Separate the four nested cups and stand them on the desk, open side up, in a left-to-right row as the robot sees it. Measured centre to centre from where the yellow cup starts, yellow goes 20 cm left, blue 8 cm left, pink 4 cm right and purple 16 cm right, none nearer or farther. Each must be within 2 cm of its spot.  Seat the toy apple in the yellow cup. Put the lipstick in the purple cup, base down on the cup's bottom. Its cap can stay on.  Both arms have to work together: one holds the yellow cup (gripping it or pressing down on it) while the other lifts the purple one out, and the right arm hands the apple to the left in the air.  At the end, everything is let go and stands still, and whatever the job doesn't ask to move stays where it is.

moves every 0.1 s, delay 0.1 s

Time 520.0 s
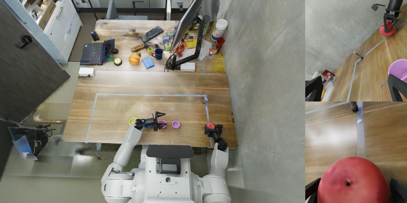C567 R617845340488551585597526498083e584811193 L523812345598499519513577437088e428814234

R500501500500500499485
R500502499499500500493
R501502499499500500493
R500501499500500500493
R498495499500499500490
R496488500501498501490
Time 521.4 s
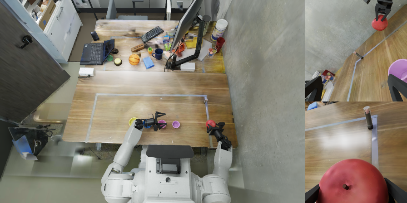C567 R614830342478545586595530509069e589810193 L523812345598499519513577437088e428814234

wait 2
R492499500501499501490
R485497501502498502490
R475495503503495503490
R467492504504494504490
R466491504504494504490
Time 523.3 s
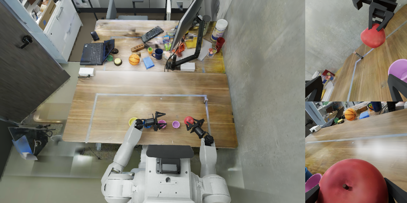C567 R567821347447524581581542541069e581812195 L523812345598499519513577437088e428814234

R467490506504494503490
R468489506504494504490
R471490505504495503490
R481494504503497502490
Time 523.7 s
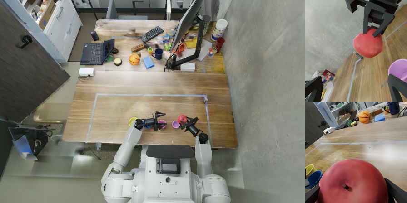C567 R551817349437516576574544551069e578813199 L523812345598499519513577437088e428814234

R485495503502498502490
R485496503502498502490
R485494503502498502490
R486495503502497501490
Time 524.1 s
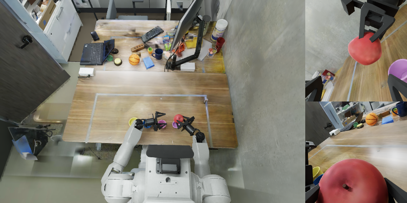C567 R545815350434513574571544555069e576814201 L523812345598499519513577437088e428814234

R489496502502498501490
R493497503
R494497502501499501490
R493497502
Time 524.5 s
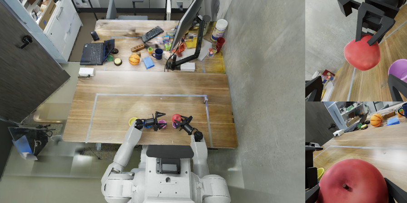C567 R541814350432511573569544557069e575815202 L523812345598499519513577437088e428814234

R492497503502499500490
R493497503502499500490
R496498502
R499498502
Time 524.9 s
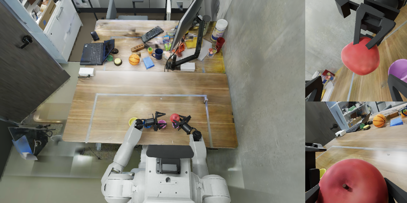C567 R538814350431509572567544559069e575815203 L523812345598499519513577437088e428814234

R500498501
R500498501
R500498501
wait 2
L507502500
L513503501
L523505502
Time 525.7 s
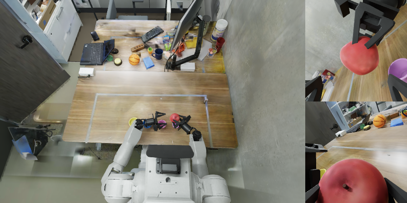C567 R538814351431509572567544559069e575815203 L523813345598500519513577437088e429814234

L529504502
L523502501e509502509
L518500503e504501509
L513501504
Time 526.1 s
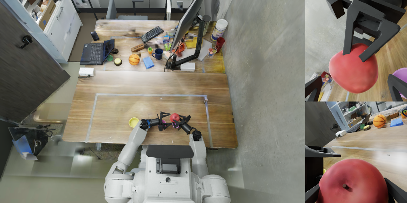C567 R538814351431509572567544559069e575815203 L533815345598498519513576437088e434816236

L510501506
L512499503
L511498501
L510499500
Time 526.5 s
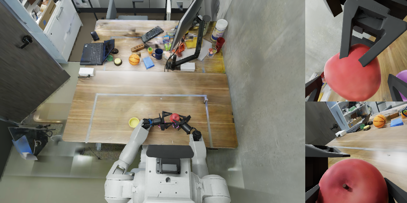C567 R538814351431509572567544559069e575815203 L536815347598499519513577437088e436816238

L509500501e499499507
L509499502e499499508
L508500502
L503500503
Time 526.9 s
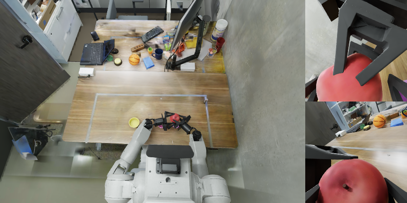C567 R538814351431509572567544559069e575815203 L541815346598498519513576437088e437816240

L502500501500501500473
L502499500500501500473
L502500500500501500485
L501501499500500500491
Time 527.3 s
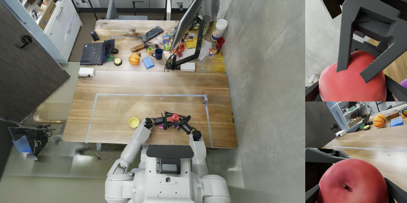C567 R538814351431509572567544559069e575815203 L540815348598499519513577437071e437816241

L501501499500500500491
L501500499500500500491
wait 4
R500500500500500500521
R500500500500500500521
R500500500500500500515
